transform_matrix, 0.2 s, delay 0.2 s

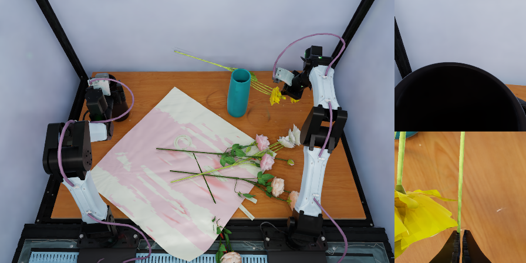R 557 -336 101, 31 31 -90, 91 -39 18, 2. L 528 363 181, 98 11 -13, 12 -99 0, 79. Camera -173 -5 959, 53 2 -85, 2 -100 -2
right matrix: 0.291 0.905 0.310 0.557 0.870 -0.385 0.307 -0.336 0.397 0.180 -0.900 0.101; gripper: 0.002
left matrix: 0.134 0.115 0.984 0.528 0.018 -0.993 0.114 0.363 0.991 0.002 -0.135 0.181; gripper: 0.079

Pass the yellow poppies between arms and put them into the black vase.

right matrix: 0.283 0.900 0.332 0.555 0.857 -0.393 0.335 -0.339 0.431 0.189 -0.882 0.107; gripper: 0.000
left matrix: 0.132 0.115 0.985 0.528 0.016 -0.993 0.114 0.362 0.991 0.001 -0.133 0.181; gripper: 0.088
